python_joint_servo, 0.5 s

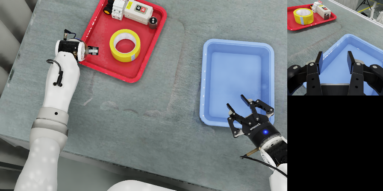R joints -8 -33 16 -96 58 -28 23, 440 -203 179, 69 60 -41, 70 -71 13, 48. L joints -40 14 -7 -46 -71 4 -60, 542 330 62, 42 7 -90, -16 99 0, 3. Camera 118 9 1237, 25 6 -97, 24 -97 0
right.servo_j([-0.147, -0.573, 0.280, -1.683, 1.015, -0.489, 0.393])
right.gripper.move(0.048)
left.servo_j([-0.704, 0.237, -0.130, -0.803, -1.247, 0.071, -1.046])
left.gripper.move(0.003)

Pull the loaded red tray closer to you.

right.servo_j([-0.147, -0.574, 0.281, -1.683, 1.013, -0.490, 0.392])
right.gripper.move(0.046)
left.servo_j([-0.711, 0.230, -0.135, -0.767, -1.249, 0.063, -1.018])
left.gripper.move(0.002)
